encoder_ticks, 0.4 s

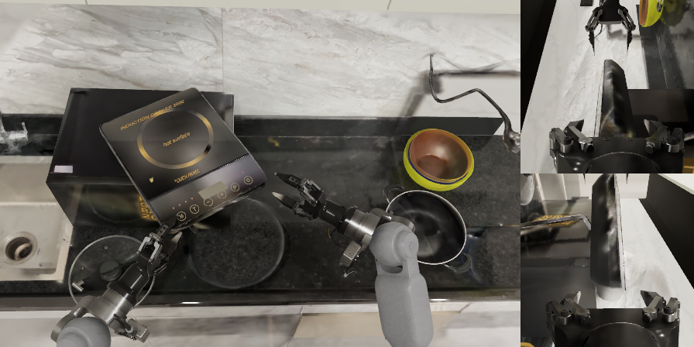R joints -32 52 26 101 -17 37 -43, 578 -107 277, 53 85 -1, 0 1 100, 86. L joints 61 -55 -38 -140 36 -4 42, 473 115 274, 83 -56 1, 1 0 -100, 87. Camera 3 -1 1250, 53 -6 -85, -3 -100 5
1687,2635,2342,3193,1853,2466,1557,86,2739,1418,1611,460,2454,2005,2521,87

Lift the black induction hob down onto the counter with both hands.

1717,2655,2305,3180,1826,2448,1571,88,2683,1433,1620,527,2412,1960,2522,88
